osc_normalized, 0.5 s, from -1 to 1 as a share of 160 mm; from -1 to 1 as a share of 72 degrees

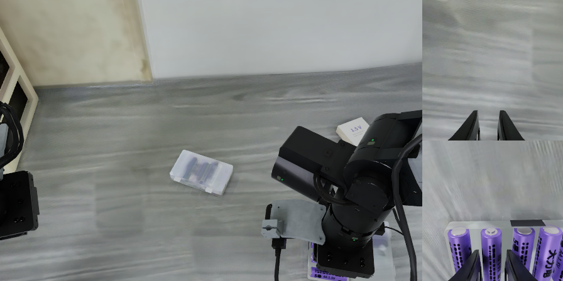R 135 -133 20, 0 0 -100, 97 -25 0, 21. L 179 280 122, 41 6 -91, 17 -99 1, 17. Camera -59 37 551, 62 -2 -79, -6 -100 -2

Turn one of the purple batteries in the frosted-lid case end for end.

[0.001, -0.003, -0.026, -0.011, 0.000, -0.001, 0.60, 0.000, 0.000, 0.000, 0.000, 0.000, 0.000, 0.63]
